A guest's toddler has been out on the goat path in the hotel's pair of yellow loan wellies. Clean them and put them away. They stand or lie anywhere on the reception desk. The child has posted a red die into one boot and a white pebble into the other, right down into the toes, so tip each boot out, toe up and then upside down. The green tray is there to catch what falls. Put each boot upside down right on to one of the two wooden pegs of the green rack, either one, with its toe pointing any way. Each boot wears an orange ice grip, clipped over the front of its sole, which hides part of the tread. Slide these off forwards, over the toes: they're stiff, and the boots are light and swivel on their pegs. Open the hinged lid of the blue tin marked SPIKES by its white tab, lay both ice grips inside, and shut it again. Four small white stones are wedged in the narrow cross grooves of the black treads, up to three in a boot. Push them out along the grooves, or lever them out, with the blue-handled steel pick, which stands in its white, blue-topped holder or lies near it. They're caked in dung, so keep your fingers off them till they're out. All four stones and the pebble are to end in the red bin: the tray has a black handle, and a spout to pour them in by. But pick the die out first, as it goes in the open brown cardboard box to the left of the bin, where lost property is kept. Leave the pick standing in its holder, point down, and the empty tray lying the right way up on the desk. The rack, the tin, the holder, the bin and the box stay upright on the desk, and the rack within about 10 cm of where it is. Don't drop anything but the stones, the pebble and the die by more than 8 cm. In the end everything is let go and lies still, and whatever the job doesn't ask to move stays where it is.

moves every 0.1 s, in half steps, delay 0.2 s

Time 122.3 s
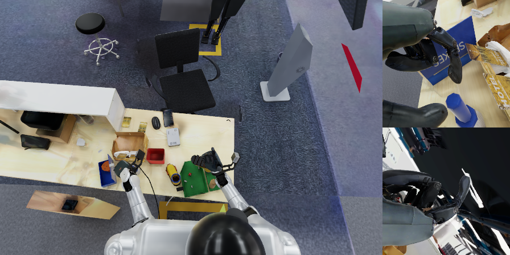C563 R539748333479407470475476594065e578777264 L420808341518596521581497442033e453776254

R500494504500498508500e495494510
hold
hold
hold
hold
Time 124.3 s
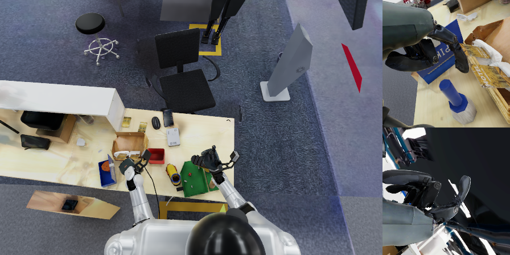C563 R540746335492405469476472593065e575775268 L430807342518597516571498430070e454777253

L645494471491562517500e501504482
L644496455491562517500e501504480
L635500444489558517500e499504480
L617500439491552515500e499502482
L595500440493544512500e499502482
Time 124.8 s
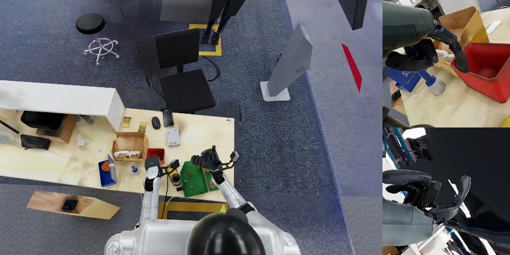C563 R540746335492405469476472593065e575775268 L467805336508600500525498403070e454777249

L569502448494534508500e499502486
L538502468498520506500e499502490
L511502487500508504500e498500494
L502502496
hold
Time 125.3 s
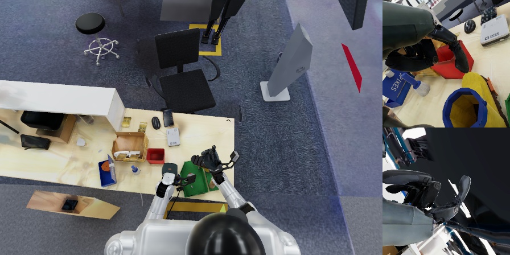C563 R540746335492405469476472593065e575775268 L486805324499600494495494400070e454778246

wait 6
L500518500e498500496
L500552498500498498500e493502490
L500562494e493502488
L498534494e498500494
L498508498
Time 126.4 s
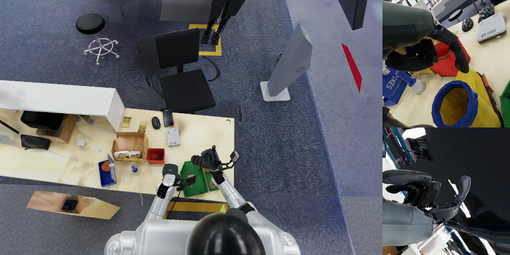C563 R540746335492405469476472593065e575775268 L487811324499600495495495400070e454778244

hold
hold
hold
L498502500500498500460
L500500500500498500460
L500500500498500500460
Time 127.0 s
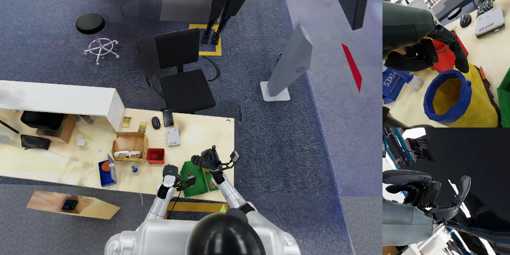C563 R540746335492405469476472593065e575775268 L486813324499600494495494400062e453778244

L500500500498500500460
L500502500500500500460
L500502500500500500460
hold
hold
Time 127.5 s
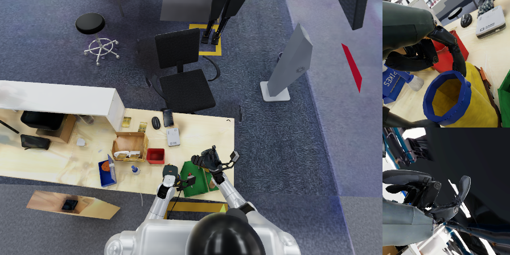C563 R540746335492405469476472593065e575775268 L486813324499600494495494400056e453778244

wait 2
L503480518508502498490e492500508
L510424566533512486490e474500536
L521338619567524474490e448494567
L530256632588538469490e428482596
L536202600602552470490e414466611
L537184542607560476490e406450612
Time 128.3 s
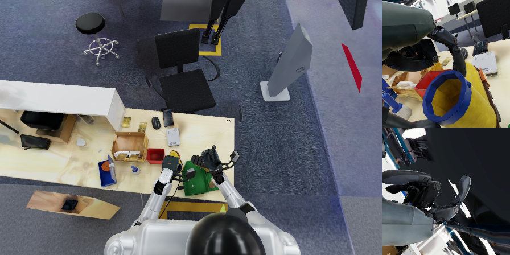C563 R540746335492405469476472593065e575775268 L490792339514596523484525405056e446776253

L533206478601562484490e410438601
L526254434590558491490e419432583
L517322423570546498490e438440562
L509400443544528501490e462460536
L504460474518512501490e485482515
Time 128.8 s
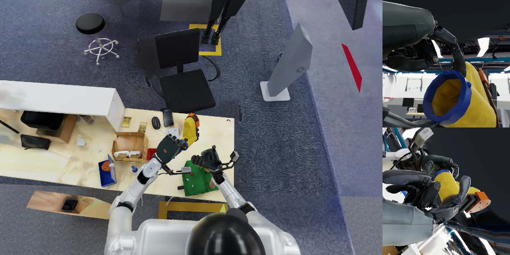C563 R540746335492405469476472593065e575775268 L499722339556547568459587473056e425765276

L502488492
L502492494
L502492494
L502492496
L502494496
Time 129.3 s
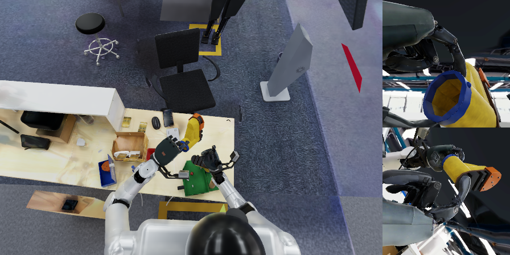C563 R540746335492405469476472593065e575775268 L499714335562539568457589488056e421760280

L500496496
L500498498
hold
hold
hold
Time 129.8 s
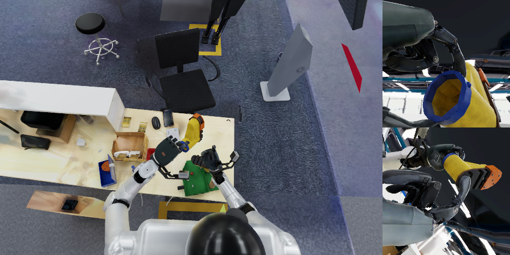C563 R540746335492405469476472593065e575775268 L499713334562538568457590489056e421760281

L508500498502504500490e502498504
L528500492508512504490e503490514
L549502487514524507490e508478528
L565504482519534509490e510468539
L573512478523540513490e513458547
L573522476529542518490e513452549
L563530476531542520490e513446549
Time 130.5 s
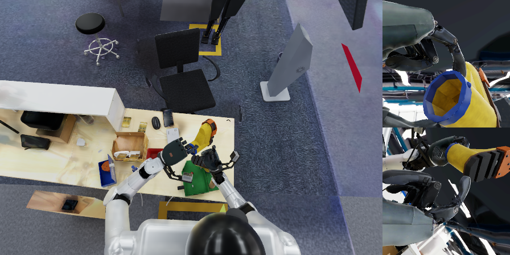C563 R540746335492405469476472593065e575775268 L510715330574534558452587509056e422755286

L547536481531538520490e513444545
L533540490529532522490e510448539
L520538495527526520490e510452531
L510530499521520515490e507462524
L504518502513510509490e505476514
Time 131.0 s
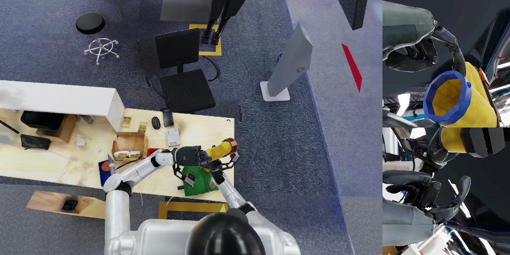C563 R540746335492405469476472593065e575775268 L523724325585535540448570549056e425743297

L502504502506502504490e502490506
hold
hold
hold
hold
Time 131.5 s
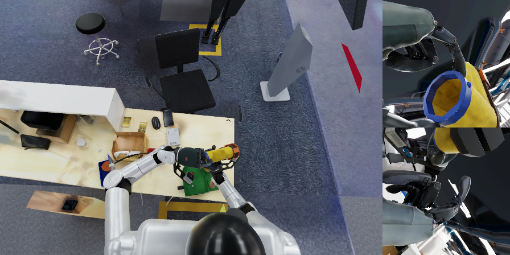C563 R540746335492405469476472593065e575775268 L524727325585537537448562558056e425738300

R500492498e502502498
R498474494502500498500e505506490
R497456488e511512479
R501448482500500498500e514514473
R501452478e514514473
R503470482e511510479
R502488492e507506490
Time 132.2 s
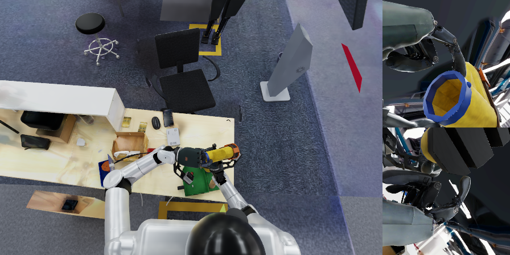C563 R540735332490406468476471593066e577776265 L524727325585537537448562558056e425738300

hold
hold
hold
hold
R500502498498498500460
R502502500498498500460
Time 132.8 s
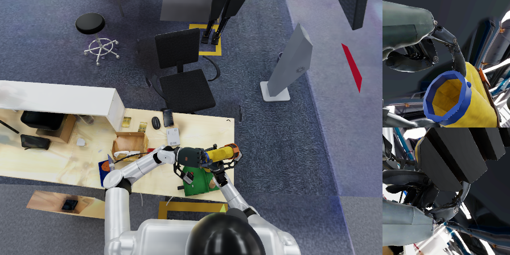C563 R540733331490406468476471593066e578777263 L524727325585537537448562558056e426738300

R500502500500500498460
R500502500500500498460
R500502500500500498460
hold
hold
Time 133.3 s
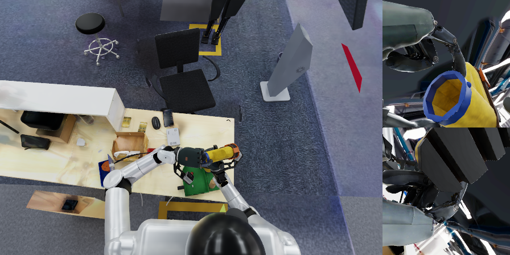C563 R540733331490406469475472593054e579777263 L524727325585537537448562558056e426738300

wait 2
L500500500500500500535
L500500500500500500535
L500500500500500500524
L500502500498500502507
L500502500498500502505
L500502500500500500505
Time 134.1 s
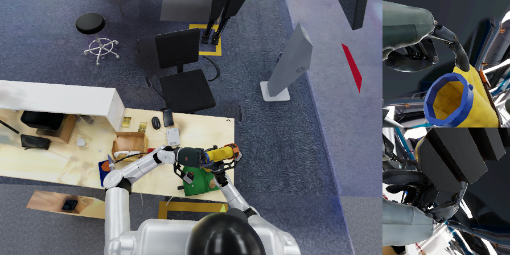C563 R540733331490405469475472593054e579777263 L524727325585537537448562558075e426738300

hold
hold
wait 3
L502500504494498496500e502506498
L501494518475488487500e505524490
L498492540450474475500e511550475
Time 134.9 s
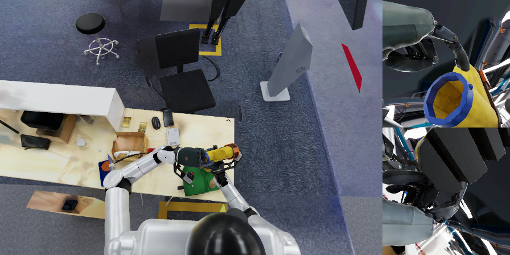C563 R540733331490406469475472593054e579777263 L524727325585537537448563558076e426739299

L488502561428462466500e516572459
L471528578412454461500e517586443
L449566587400448462500e518590429
L429610584392446466500e519590415
L416648567390448472500e518584405
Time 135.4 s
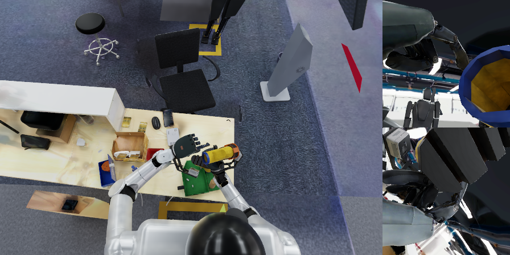C563 R540733331490406469475472593054e579777263 L519730341582539542460591493076e429753290

L410674537392450476500e518572399
L412680505403456482500e514558401
L425664478417466489500e513544411
L442628469437476492500e510530431
L466574474464486494500e506516458
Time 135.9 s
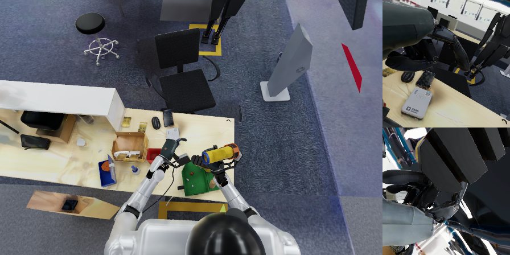C563 R540733331490406469475472593054e579777263 L497771353574560530500545411076e432771267

L487528489486494497500e503506484
hold
hold
hold
hold
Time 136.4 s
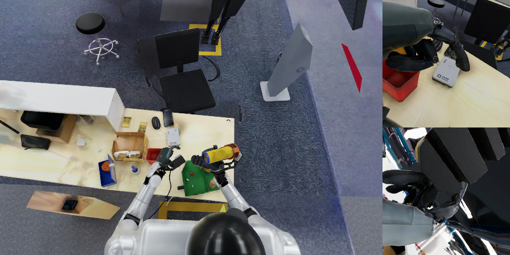C563 R540733331490406469475472593054e579777263 L491784349574564522509523403076e434775259

hold
hold
L500498500500500500460
L500498500500500500460
L500500500500500500482
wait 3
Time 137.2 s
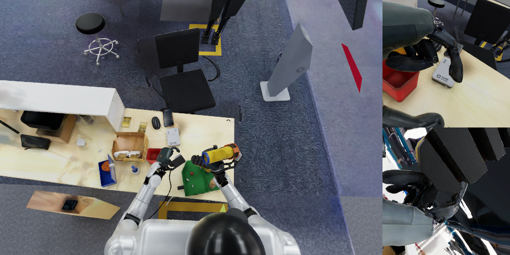C563 R540733331490406469475472593054e579777263 L491784349574563522510523403039e434775259

L504516500498500504500e504500502
L520554495491498517500e518502501
L539600484484496529500e536504502
L556626471482498539500e550504501
L562634458483502547500e558502503
L561620450487504549500e560500502
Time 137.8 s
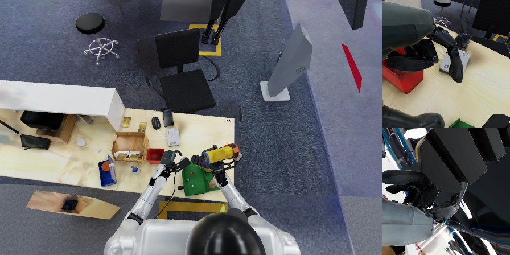C563 R540733331490406469475472593054e579777263 L496799347562576519509517402039e439775259

L553598449493506545500e554498501
L542570457498508534500e544496499
L525538475499506522500e528498500
L512512491500502508500e510498501
L504502500
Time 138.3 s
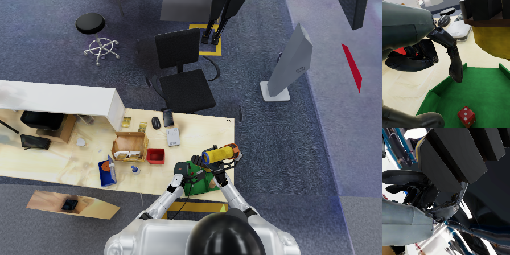C563 R540733331490406469475472593054e579777263 L508825335529595510500511401039e451775259

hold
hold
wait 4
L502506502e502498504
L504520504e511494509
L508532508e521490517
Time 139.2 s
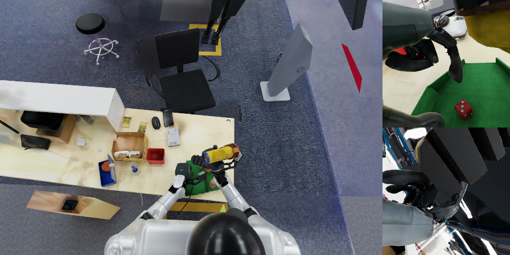C563 R540733331490406469475472593054e579777263 L509826335527596511500511401039e453775259

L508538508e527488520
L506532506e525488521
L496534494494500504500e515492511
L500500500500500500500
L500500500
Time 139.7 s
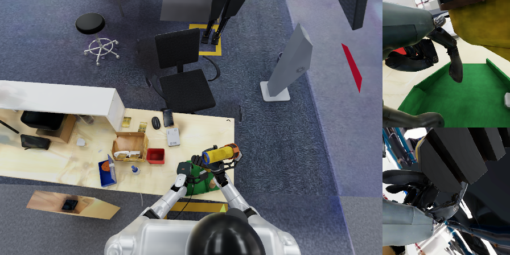C563 R540733331490406469475472593054e579777263 L512830338530595514500514401039e457773263

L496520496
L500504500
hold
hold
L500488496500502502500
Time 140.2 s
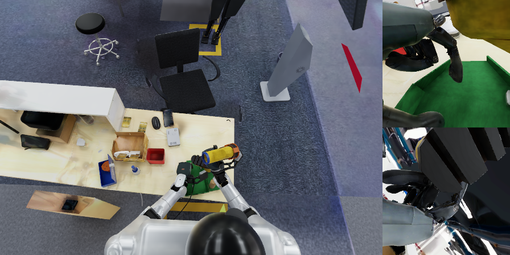C563 R540733331490406469475472593054e579777263 L511830338530595513499514401038e457773263

L502478492500506504500
L500482492500506504500
L499494490501510510500
L501498486499516514500
L501498484499516514500
L499496490501514512500
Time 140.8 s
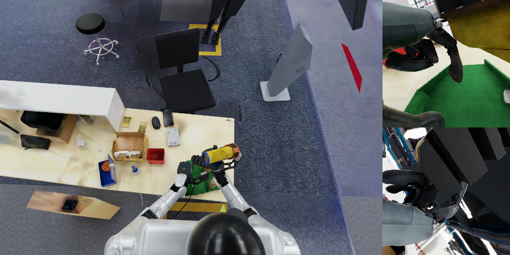C563 R540733331490406469475472593054e579777263 L512827336525596511492513401038e454774262

L501498490501512510500
L502498492500510508500
L502498492500510508500
L500498492500508508500
L500498494500508506500
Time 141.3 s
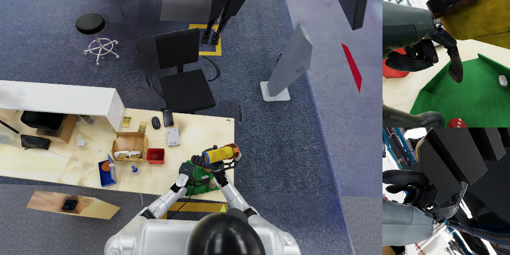C563 R540733331490406469475472593054e579777263 L513827332517598508480511403038e452774263

L500500494500508506500
L500500494500508506500
L502498494500506506500
L500498496500506506500
L500498496500510508500
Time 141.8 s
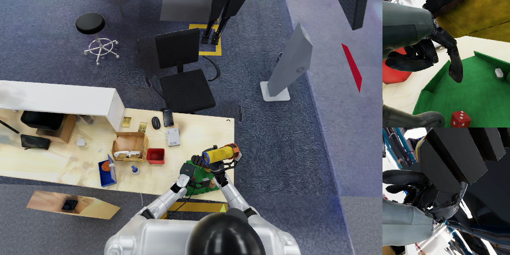C563 R540733331490406469475472593054e579777263 L513827330512599506472509404038e451774263

L500500494500510508500
L502498494500510508500e502500498
L500500494500510508500
L502500492498508506500
L502500492498508506500
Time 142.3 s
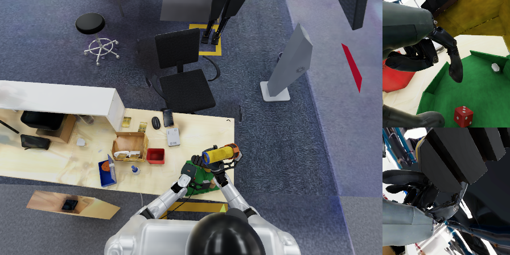C563 R540733331490406469475472593054e579777263 L513826329506600505464507407038e450774264

L500498500500504504500
hold
hold
hold
hold
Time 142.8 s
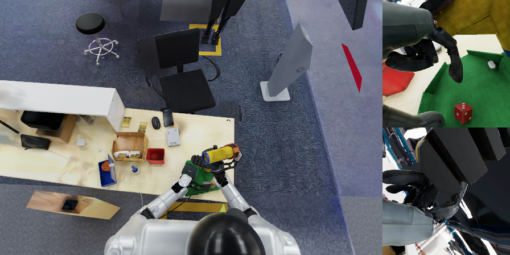C563 R540733331490406469475472593054e579777263 L514826328503600504460505408038e451773265

L502512498502506508500e504498506
L504536494509516521500e515492517
L504550496516522531500e521486525
L500540500514520527500e519488521
L500514502505510512500e511494511
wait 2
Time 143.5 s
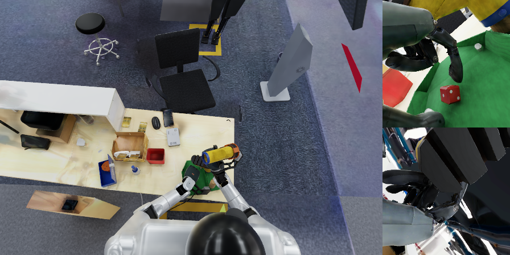C563 R540733331490406469475472593054e579777263 L513835327485598514447504415038e454771268

hold
hold
L502500500500500500465
L502500500500500500465
L500500500500500500488
L500500500500500500488
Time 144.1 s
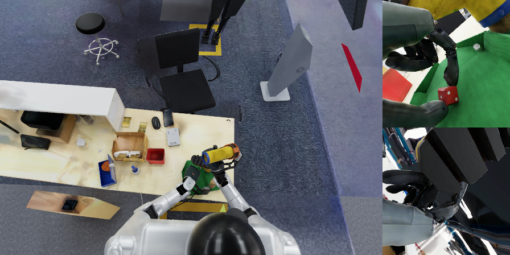C563 R540733331490406469475472593054e579777263 L514835327485598514447504415018e454771268

L500500500500500500488
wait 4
L496498502500498500490e498502498
L484492505498492498490e490504495
L465484510496484496490e477508489
L445478515492478496490e467512484
L427470520492474498490e461512480
L407460524494470498490e454512475
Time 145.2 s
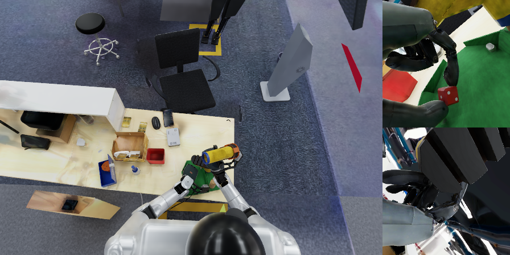C563 R540733331490406469475472593054e579777263 L509832329486598510453502412018e451772267

L387452525496468500490e448512471
L371444522496468502490e446510469
L363438518498468504490e446508467
L358434512502468506490e446504467
L362434502505472510490e450502469
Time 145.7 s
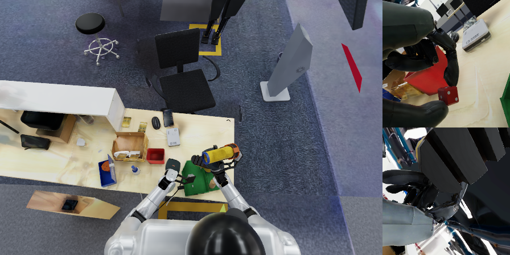C563 R540733331490406469475472593054e579777263 L482819335483599501479498402018e439775261

L374438495505476512490e454500471
L391444492505480510490e463498476
L419456491504484508490e473498482
L451476491502490506490e483498487
L482492495e494500494
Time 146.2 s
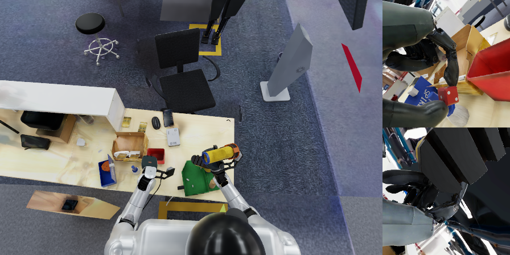C563 R540733331490406469475472593054e579777263 L451803336475597500501500400018e428775255

L494500498
hold
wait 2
L496502504e498500500
L491504517502496498490e498498508
L484506535506492498490e501496518
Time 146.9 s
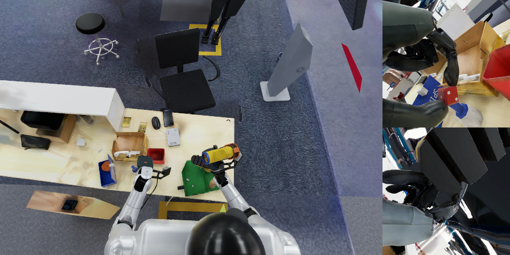C563 R540733331490406469475472593054e579777263 L447801335474596500503501400018e426775254

L477508549508488496490e502494526
L470510562510486495490e502490536
L464510572512484493490e504488542
L457510579512482493490e507484548
L451508581514480493490e507480552
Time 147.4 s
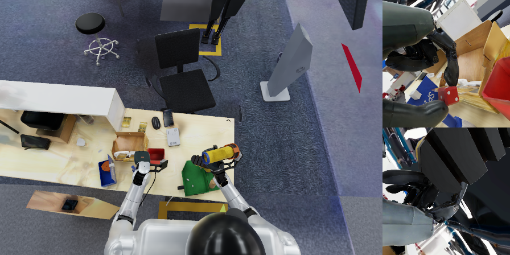C563 R540733331490406469475472593054e579777263 L441804346477597504513507401018e427773260

L447504579516478491490e507478554
L442502576516478491490e507474554
L444500571514478493490e507472554
L446498563514480493490e507470552
L449496555516482493490e505470548
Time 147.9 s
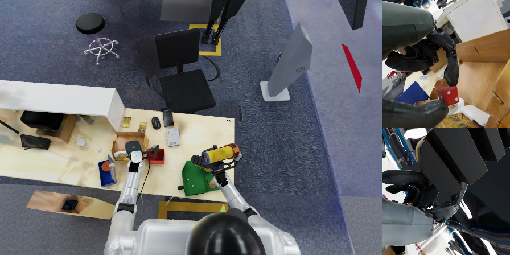C563 R540733331490406469475472593054e579777263 L427806366483598513532518407018e428768272

L451496547514482495490e505470544
L458494539512484495490e506470540
L468492530510486495490e506474534
L475494523508488498490e504478526
L483496517506492498490e503482520
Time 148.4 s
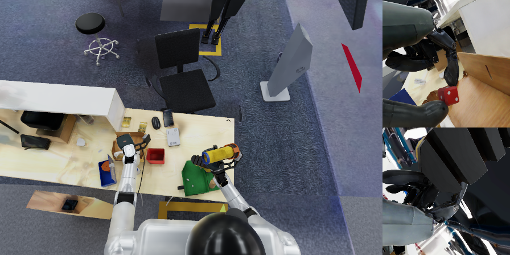C563 R540733331490406469475472593054e579777263 L414805378485596523548527416018e429761283

L490496509e503490510
L498498504e500498504
hold
hold
hold
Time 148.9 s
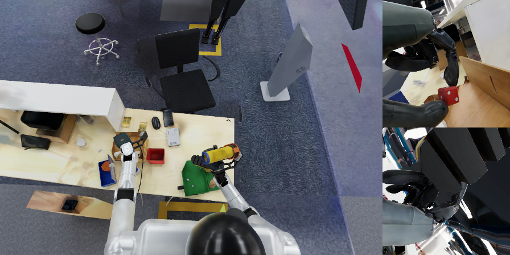C563 R540733331490406469475472593054e579777263 L411805381485596525552529420018e430758287

hold
L500498500502500500530
L500498500502500500530
L500500500500500500517
L500502500500500500506
L500500500
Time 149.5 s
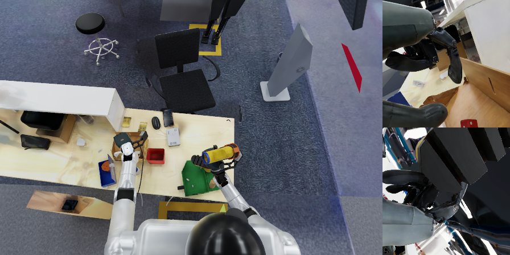C563 R540733331490406469475472593054e579777263 L411804381485595526552530420033e430758287

hold
hold
hold
hold
R502546502491508488490e513506485
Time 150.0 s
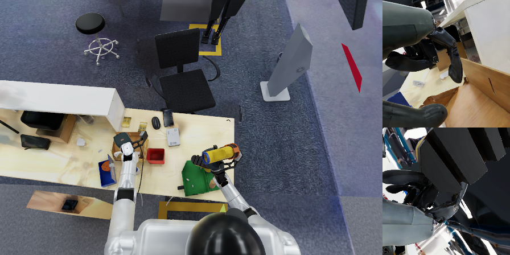C563 R540733331490406469475472593054e580778262 L411804381485595526552530420035e430758287

R514650501473524457490e545520453
R533736486458532434490e572526424
R545706473465524444490e564520430
R529598478482508475490e532508462
R510524493496502494490
hold
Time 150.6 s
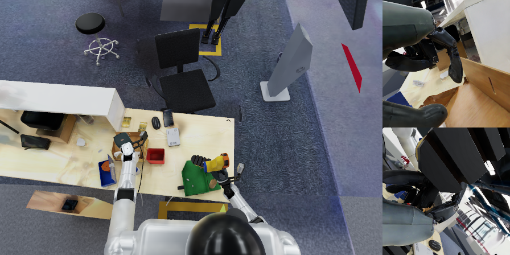C563 R545769328452412493487500599054e589781252 L411805381485595526552530420035e430758287

hold
hold
hold
R500508496491504490490 L503494490498504500540
R500514492485510479490 L509488481496506500540
R501512490489508485490 L505492486498504502530
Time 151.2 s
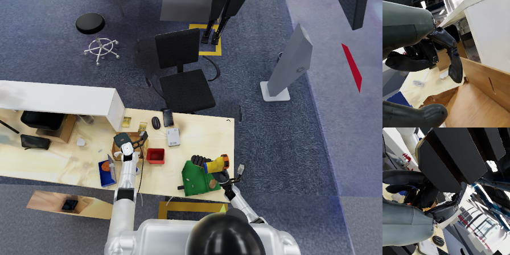C563 R545771328450414496488502599054e590781250 L411804381485596525551529419044e429758286

R499512488489506485490e489504457 L507492486498506502516
R497514490487508477490e489504451 L509488479496508500509
R493512488489506487490 L505492484498504500505
R499510490489506485490 L505492486498504502500
R497512490485510479490 L509486481498508500500e505518478
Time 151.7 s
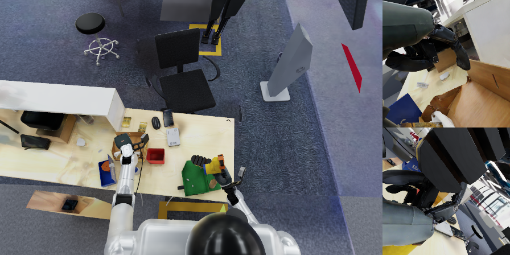C563 R545774326435424509497514599054e591782240 L414801377486596523546527416080e427763280

R499510490489508485490 L507490486e509514483
R496512492495502484490 L509492483498504498500
R494516496499502478490 L511488481496506500500
R496512498499502484490 L505490488
R494510496499502484490 L505490486498504502500
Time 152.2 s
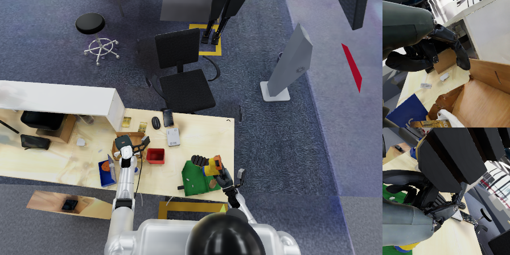C563 R544777325425437519506521597054e592782235 L416799372487597522541525413080e427766275

R490514497499502476490 L509486479496508500500
R494510496497502484490 L505490486498506500500
R494510496497502484490 L505492486498506502500
R490514497499502478490 L511488481496508500500
R494510496499502484490 L509490485e507508490
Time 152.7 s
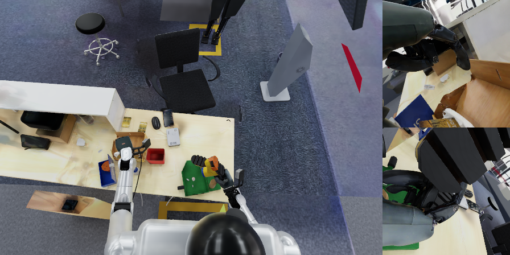C563 R543780325416451521512521597054e593782233 L418796368488597520537523410080e425767272

R494508498495504484490 L507490486498504502500e507508490
R488508499491504479490 L511488481498506500500
R490504499493502486490 L507490488
R490504501495504486490 L507490486498506500500
R488508501493504478490 L509486481496508500500
